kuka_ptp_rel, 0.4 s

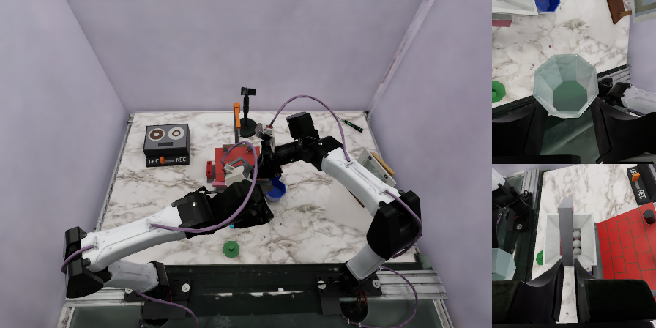R joints 28 94 82 -32 -59 -28, 285 3 250, -8 93 -35, 98 1 -21, 12. L joints -68 72 69 -41 -15 -67, 150 -14 238, 50 -53 -68, -8 -81 58, 54. Camera -158 45 954, 56 -2 -83, -2 -100 2

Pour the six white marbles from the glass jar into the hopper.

R: GRIP(0.0)
L: PTP_REL {A1 -6.47, A2 2.08, A3 -10.83, A4 15.42, A5 -7.17, A6 9.34}
L: GRIP(13.9)
